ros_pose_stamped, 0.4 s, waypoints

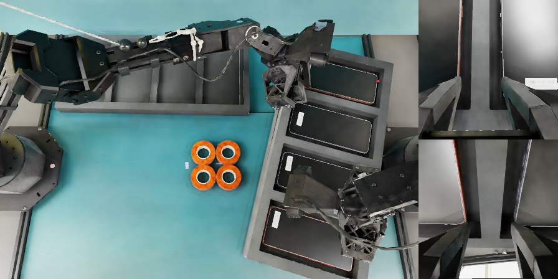R -118 -274 125, -11 -34 -94, 97 -26 -2, 36. L 147 -199 133, -21 -69 -69, -96 27 2, 35. Camera -136 5 694, 29 1 -96, 0 -100 -1
right_pose: {position: {x: -0.1179, y: -0.2741, z: 0.1254}, orientation: {x: 0.780, y: 0.599, z: -0.147, w: 0.103}}
right_gripper: {position: 0.0357}
left_pose: {position: {x: 0.1475, y: -0.1993, z: 0.1327}, orientation: {x: 0.557, y: -0.732, z: 0.231, w: 0.318}}
left_gripper: {position: 0.0354}

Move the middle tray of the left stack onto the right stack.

right_pose: {position: {x: -0.1151, y: -0.2780, z: 0.1652}, orientation: {x: 0.784, y: 0.594, z: -0.146, w: 0.108}}
right_gripper: {position: 0.0365}
left_pose: {position: {x: 0.1474, y: -0.1927, z: 0.1735}, orientation: {x: 0.557, y: -0.732, z: 0.232, w: 0.316}}
left_gripper: {position: 0.0371}
